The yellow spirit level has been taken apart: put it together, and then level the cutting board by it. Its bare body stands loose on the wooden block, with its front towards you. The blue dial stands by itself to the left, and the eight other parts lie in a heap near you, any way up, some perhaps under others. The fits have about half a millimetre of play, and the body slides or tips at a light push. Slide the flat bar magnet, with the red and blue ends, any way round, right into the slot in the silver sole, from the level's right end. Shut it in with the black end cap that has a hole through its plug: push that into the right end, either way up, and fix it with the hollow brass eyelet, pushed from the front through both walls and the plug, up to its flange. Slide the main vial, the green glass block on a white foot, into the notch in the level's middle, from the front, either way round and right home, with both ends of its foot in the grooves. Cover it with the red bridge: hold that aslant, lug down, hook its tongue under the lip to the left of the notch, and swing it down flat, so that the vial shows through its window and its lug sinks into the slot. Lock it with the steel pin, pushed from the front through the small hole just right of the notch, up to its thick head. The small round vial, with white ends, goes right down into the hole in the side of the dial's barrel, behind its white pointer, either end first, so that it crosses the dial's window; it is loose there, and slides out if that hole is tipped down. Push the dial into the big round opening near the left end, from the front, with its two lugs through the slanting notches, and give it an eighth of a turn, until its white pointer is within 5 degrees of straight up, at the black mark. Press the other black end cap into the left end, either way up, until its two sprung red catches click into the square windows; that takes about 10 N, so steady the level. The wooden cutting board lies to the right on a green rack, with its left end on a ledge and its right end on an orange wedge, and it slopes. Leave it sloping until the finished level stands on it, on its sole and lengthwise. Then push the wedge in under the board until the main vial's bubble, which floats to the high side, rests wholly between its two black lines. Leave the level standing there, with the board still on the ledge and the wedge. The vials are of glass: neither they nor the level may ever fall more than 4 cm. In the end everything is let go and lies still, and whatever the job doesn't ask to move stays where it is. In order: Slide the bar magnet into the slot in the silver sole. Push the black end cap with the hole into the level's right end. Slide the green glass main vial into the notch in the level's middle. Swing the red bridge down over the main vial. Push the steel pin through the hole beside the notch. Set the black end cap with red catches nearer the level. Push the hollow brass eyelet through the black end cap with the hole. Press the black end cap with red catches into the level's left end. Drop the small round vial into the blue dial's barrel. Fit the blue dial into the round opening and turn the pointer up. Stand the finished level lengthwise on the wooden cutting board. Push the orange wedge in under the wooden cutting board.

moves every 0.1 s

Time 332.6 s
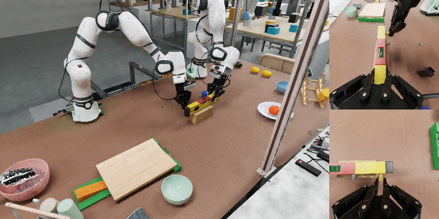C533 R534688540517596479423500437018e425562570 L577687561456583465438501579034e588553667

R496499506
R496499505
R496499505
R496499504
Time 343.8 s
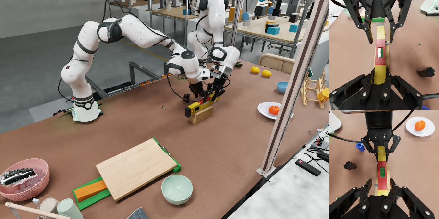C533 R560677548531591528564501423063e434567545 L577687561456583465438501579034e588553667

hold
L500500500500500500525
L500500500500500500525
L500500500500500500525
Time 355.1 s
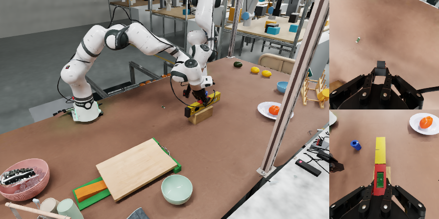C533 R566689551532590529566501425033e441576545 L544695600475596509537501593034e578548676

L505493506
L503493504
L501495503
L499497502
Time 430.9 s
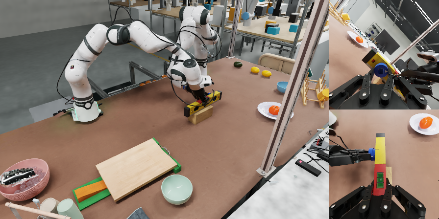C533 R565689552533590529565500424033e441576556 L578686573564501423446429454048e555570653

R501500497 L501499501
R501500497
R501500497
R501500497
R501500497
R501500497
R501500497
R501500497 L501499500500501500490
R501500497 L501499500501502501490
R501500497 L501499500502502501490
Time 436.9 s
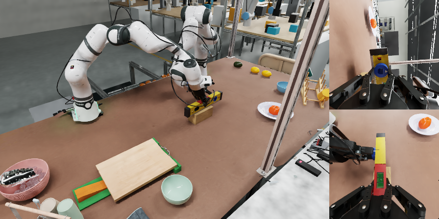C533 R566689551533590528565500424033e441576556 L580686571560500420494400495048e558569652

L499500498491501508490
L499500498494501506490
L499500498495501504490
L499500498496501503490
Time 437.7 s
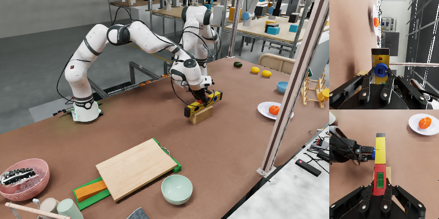C533 R566689551533590528565500424033e441576556 L580686571560499420500400501048e559570651

hold
hold
hold
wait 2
L499500499500501500525
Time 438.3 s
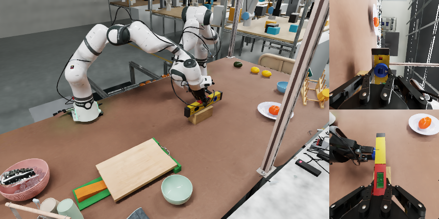C533 R566689551533590528565500424033e441576556 L580686571559499420500400501048e559570651

L499500499500500500525
L500500500500500500525
L499501501500500500518
L497504502501501501505
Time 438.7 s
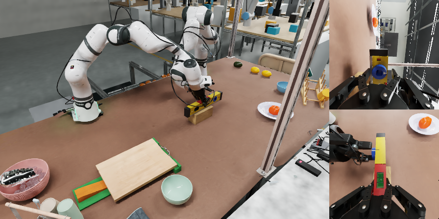C533 R565689551533590528565500424033e441576556 L582685570560497420499400503073e560570650

L495505503
L494505503
L494505503
L494505504
L494505504
L494504506
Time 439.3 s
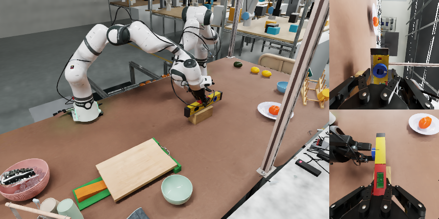C533 R565689551533590528565500424033e441576556 L580686570559498419500400502073e559570651

L494502509
L491499514
L488495520
L484488527
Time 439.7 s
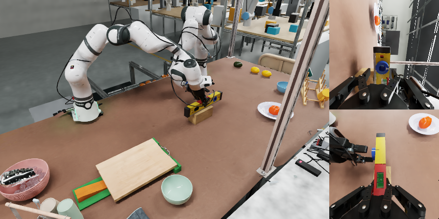C533 R565689551533590528565500424033e441576556 L577687573557500418501400501073e558570651

L483481531
L486477528499497499500
L489474526499497499500
L493473523499497499500
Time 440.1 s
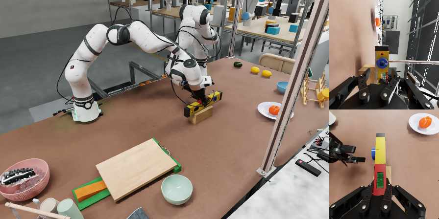C533 R565689551533590528565500424033e441576556 L571686580557501418501400500073e555569654

L496473521499497499500
L498475519499497499500
L499476517499497498500
L500478514499497498500
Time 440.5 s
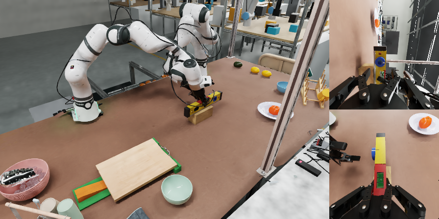C533 R565689551533590528565500424033e441576556 L568683583557501418502400500073e555566657

L500479513499497498500
L500480513499497498500
L500480513499497498500
L500480513499497498500
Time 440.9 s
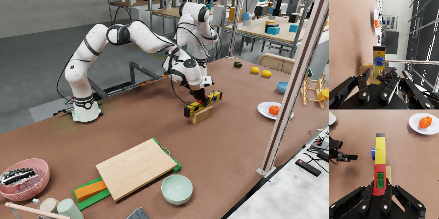C533 R565689551533590528565500424033e441576556 L567682585557501418502400500073e554565658

L501481511499497498500
L502482509499497498500
L504483508499497498500
L505483507499497498500
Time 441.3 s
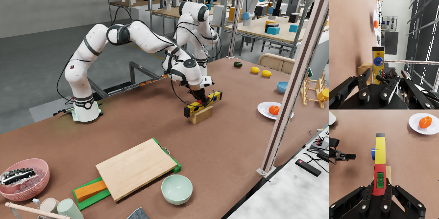C533 R565689551533590528565500424033e441576556 L567681587558500419502400501073e554564659

L503486505
L501489503
L500494502
hold
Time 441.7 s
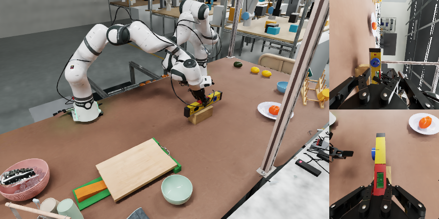C533 R565689551533590528565500424033e441576556 L568677588559499419501400502073e555562661

hold
L500504499
L500504499
L500504499
L500504499
L500504499
L500504499
L500504499
L500504499
R501499501 L500504499
R501497501 L500503499
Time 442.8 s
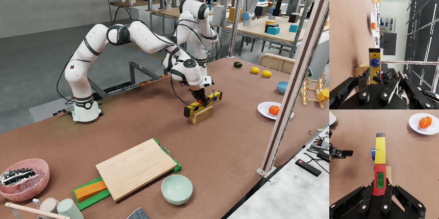C533 R565689551533590528565500424033e441576556 L568677588559499419500400502073e555562662

R501492501 L500503498
R501487501 L500502498
R501480501 L500502498
R501472500 L499501498
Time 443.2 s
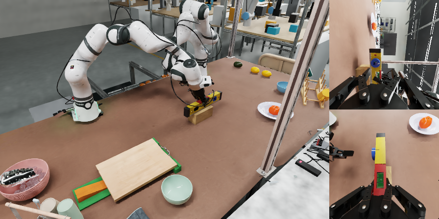C533 R565689552533590529565501424033e441576556 L568677588559499419500400501073e555562661

R502469499 L499501498
R504466497 L500500498
R507466495
R509467493
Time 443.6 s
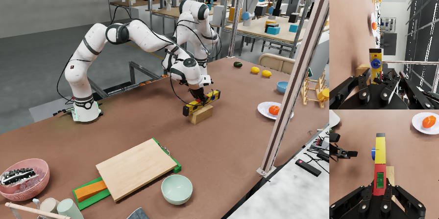C533 R563688554531590530566503425033e440575556 L567678588559499419500400501073e555562661

R509469493498502498490
R509471492498502498490
R509475493
R507482496
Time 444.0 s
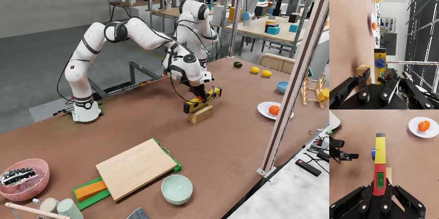C533 R564681552532590529565501424033e438573556 L568677588559499419500400501073e555562661

R505491498
R503500499
R503505500
R502506500
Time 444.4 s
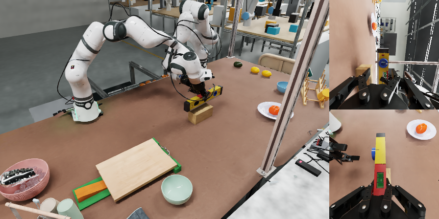C533 R565679552533590529565500424033e437571556 L568677588559499419500400501073e555562661

R503506499
R503506499
R504504499
R504502499
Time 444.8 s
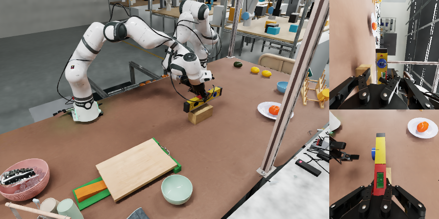C533 R564681552532590528565501424033e438572556 L568677588559499419500400501073e555562661

R505499499
R504498499
R503498499
hold
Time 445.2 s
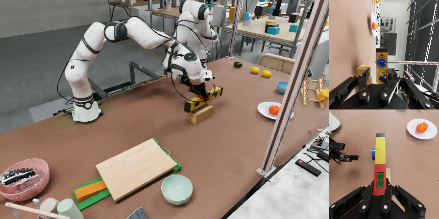C533 R565680552532590528565500424033e438573556 L568677588559499419500400501073e555562661

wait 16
R497496498
R495492496
R489484489
R483477483
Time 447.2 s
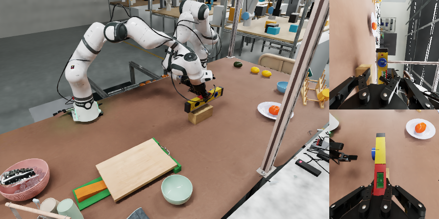C533 R566680551533590528565500424033e438573556 L568677588559499419500400501073e555562661

R473476475
R463478469
R460482471
R456488470501497501490
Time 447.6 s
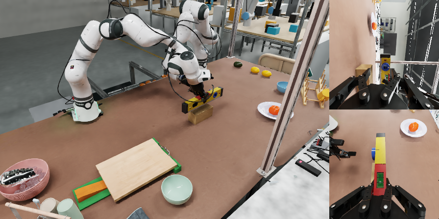C533 R560675540534590526562499422033e434567553 L568677588559499419500400501073e555562661

R455492471501497501490
R454494470502497501490
R463494480502497500490
R464493480502498500490
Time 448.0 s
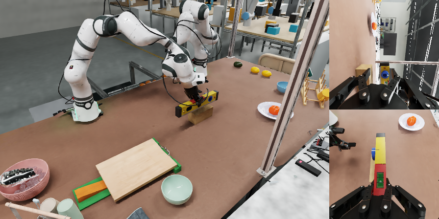C533 R551676530533591526562499422033e430563549 L568677588559499419500400501073e555562661

R464492479502498499490
R462492475502498498490
R468492481503498498490
R467491479503498498490
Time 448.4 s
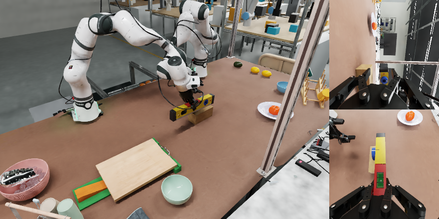C533 R543676521532591525562500421033e426560547 L568678588559499419500400501073e555562661

R467491478503498497490
R464491475503498497490
R470491483504498497490
R468490482504499498490
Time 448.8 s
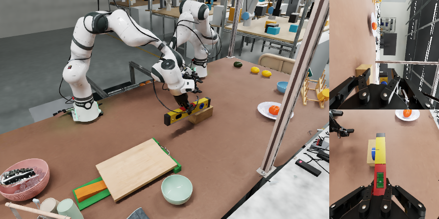C533 R535677511533591524561499421033e423557544 L568678588559499419500400501073e555562661

R468490481504499497490
R465490478504498497490
R470489485504498497490
R469489484504498497490
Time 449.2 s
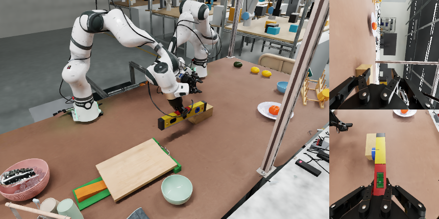C533 R527677502533591524560499420033e420556541 L568678588559499419500400501073e555562661

R468488483504498497490
R466489479505498497490e476487486
R472489486505498497490e478488487
R471489484505498497490
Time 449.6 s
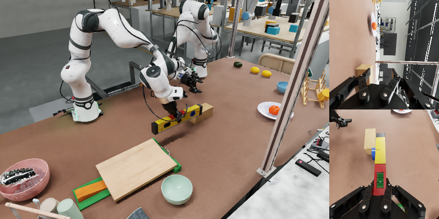C533 R519678493533591524559500419033e417554538 L568678588559499419500400501073e555562661

R470488483504498497490
R467489480503498497490
R472489488503497497490
R470489486503497497490
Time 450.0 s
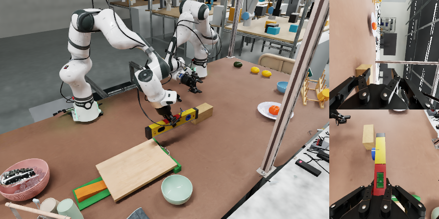C533 R512678484534591524558500418033e415553534 L568678588559499419500400501073e555562661

R469489484503497497490
R466489479503498497490
R472489485503498497490
R471488484504498497490
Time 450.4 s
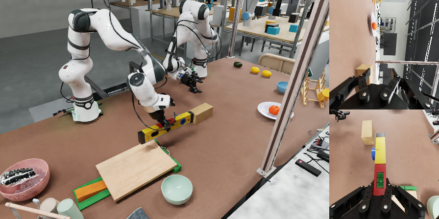C533 R504678475535591524557500418033e413553532 L568678588559499419500400501073e555562661

R470488483504497497490
R468489479504497497490
R474489485503497497490
R473489483503498497490
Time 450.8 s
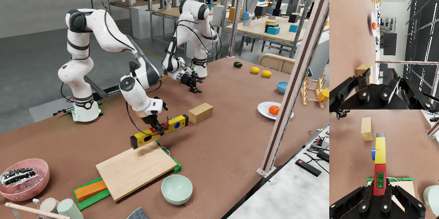C533 R496678467535590525556501417033e411553529 L568678588559499419500400501073e555562661

R473490481502498497490
R470490477503497497490
R476491483503497498490
R475492481503497498490
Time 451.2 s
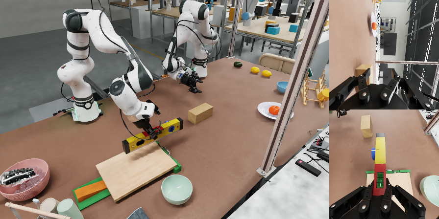C533 R488678459536590525555501417033e410553527 L568678588559499419500400501073e555562661

R475492477502497498490
R473493472502497498490
R479494478502497498490
R477498475502497499490
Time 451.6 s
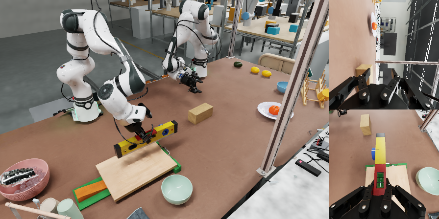C533 R480677451538589525554501416033e408553524 L568678588559499419500400501073e555562661

R477501474502497499490
R476502473502497499490
R477509473502497499490
R480513476502497499490
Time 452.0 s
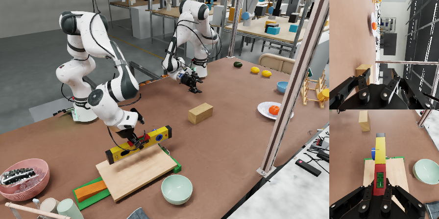C533 R472679443537589525554501416033e409555520 L568678588559499419500400501073e555562661

R486514482502496499490
R492514488502496498490e506511484
R497513492502497497490e505510486
R500510495502497496490
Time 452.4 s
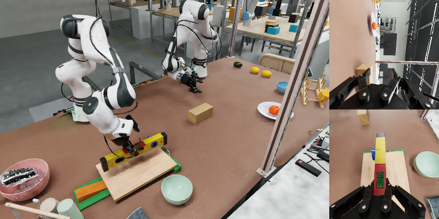C533 R467685438535590525555502416033e411558516 L568678588559499419500400501073e555562661

R502507497502498496490
R503505498502498496490
R505502499501498496490
R505502499501498495490
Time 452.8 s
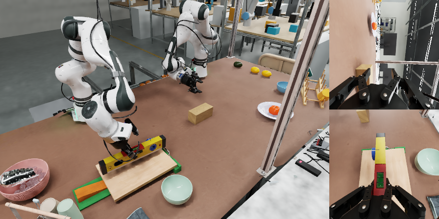C533 R465688437534590526555503417033e412560514 L568678588559499419500400501073e555562661

R505503499501498495490
R504504498501498495490
R504503498501498496490
R505501498501498496490
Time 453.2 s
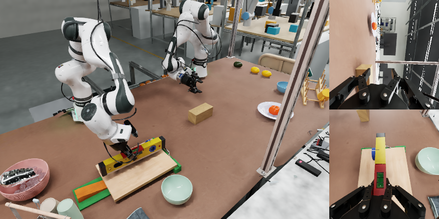C533 R465690436534590526555503417033e413561513 L568678588559499419500400502073e555562661

R506499499501499496490
R507497501501499496490
R507496501501499495490
R506496502501499495490
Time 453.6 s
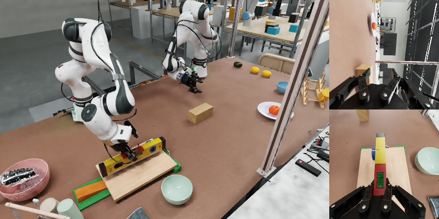C533 R465690436535590526555502417033e413561512 L568677588559499419500400502073e555562661

R505497502501499496490
R502497502502499498490
R501498502
R501498502
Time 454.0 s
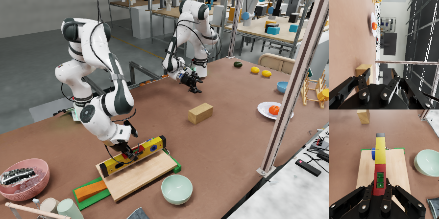C533 R466689436537589527556502417033e413561512 L568677588559499419500400502073e555562661

hold
hold
hold
hold
hold
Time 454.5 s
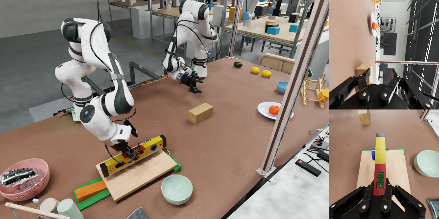C533 R466689436538588528556502417033e413561512 L568677588559499419500400501073e555562661

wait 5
R499502500
R499505499
R499511499
R499515499
R499514498
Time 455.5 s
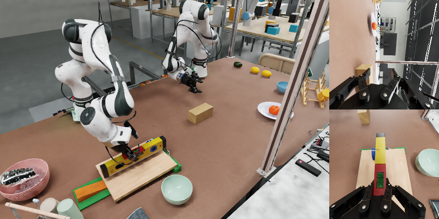C533 R466691436537588528556503417033e414562511 L568677588559499419500400502073e555562661

R499514497
R499513496
R500511496
R500511496
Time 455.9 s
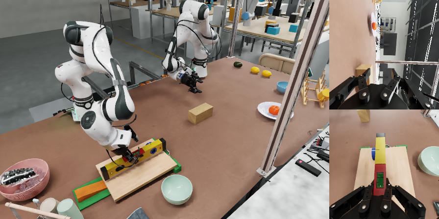C533 R466695436537588529556504418033e416564510 L568677588559499419500400502073e555562661

R500510496
R500510497
R499509497
R499507497
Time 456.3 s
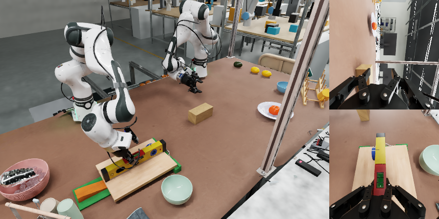C533 R466697436537588529556504418033e416565509 L568677588559499419500400502073e555562661

R499506497
R499504497
R499504497
R499504497
R499504497
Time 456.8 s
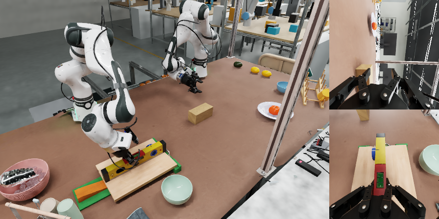C533 R466698436537588529556503418033e416566509 L568677588559499419500400502073e555562661

R499504498
R498504499
R498504499
R498504500
